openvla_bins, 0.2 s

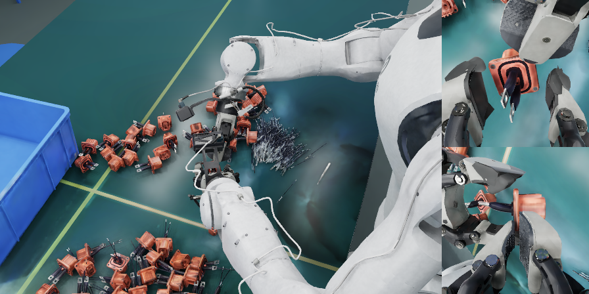R -9 29 1218, -21 97 7, -12 -9 99, 4. L -18 59 1217, -13 -26 96, 99 -12 10, 52. Camera 1001, 0 -70 -72

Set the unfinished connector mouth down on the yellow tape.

128 129 128 127 128 128 0 128 128 129 128 129 129 51
